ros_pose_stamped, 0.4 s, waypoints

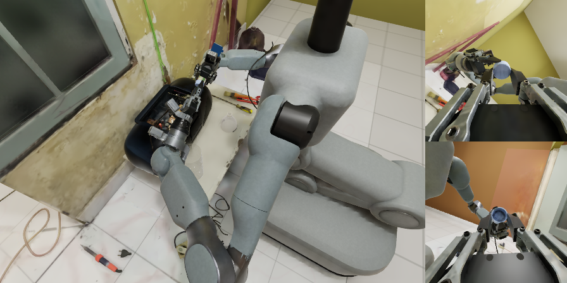R 325 47 424, -31 89 34, 93 21 32, 30. L 320 58 423, 10 -94 34, -60 21 77, 30. Camera 7 528 921, 26 -47 -84, -87 -48 0
right_pose: {position: {x: 0.3247, y: 0.0469, z: 0.4237}, orientation: {x: -0.247, y: -0.520, z: -0.579, w: 0.578}}
right_gripper: {position: 0.0302}
left_pose: {position: {x: 0.3199, y: 0.0583, z: 0.4233}, orientation: {x: 0.557, y: -0.147, z: 0.288, w: 0.765}}
left_gripper: {position: 0.0302}

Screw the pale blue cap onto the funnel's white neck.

right_pose: {position: {x: 0.3247, y: 0.0469, z: 0.4237}, orientation: {x: -0.247, y: -0.519, z: -0.580, w: 0.578}}
right_gripper: {position: 0.0554}
left_pose: {position: {x: 0.3194, y: 0.0581, z: 0.4231}, orientation: {x: 0.557, y: -0.147, z: 0.288, w: 0.765}}
left_gripper: {position: 0.0156}
